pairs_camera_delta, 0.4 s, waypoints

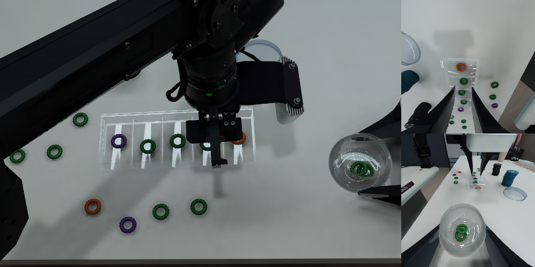R 206 38 707, -91 18 38, 1 -89 45, 74. L 19 -9 706, 9 45 89, 4 89 -46, 31. Camera 685, -7 -45 -89

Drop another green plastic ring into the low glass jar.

R: position x=+0 y=+0 z=+0 grip=-41 | L: position x=-12 y=+9 z=+27 rotation rx=-0.4 ry=-0.6 rz=+0.9 grip=+1
